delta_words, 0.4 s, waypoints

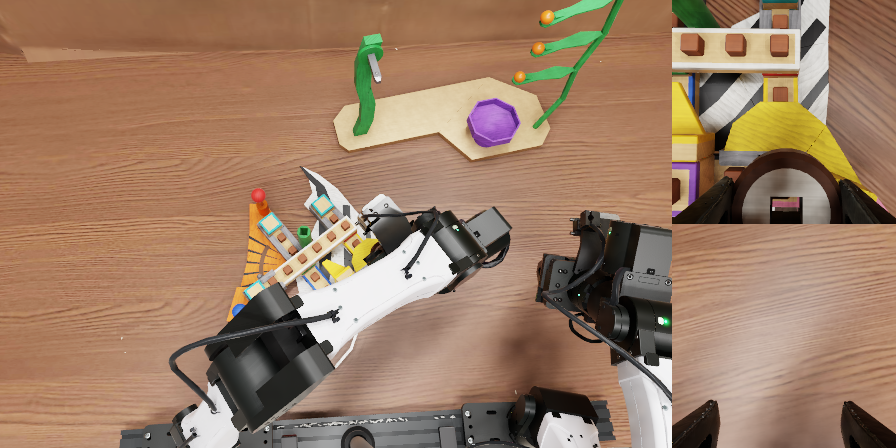R 331 715 186, 6 88 48, 99 0 -12, 60. L 77 771 232, -29 89 36, 78 -1 63, 51. Camera 888, 0 94 34, 100 0 0

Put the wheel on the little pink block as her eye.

R up 3 away 1 tipaway 1 open 1 L left 2 down 7 near 6 tipleft 1 close 42
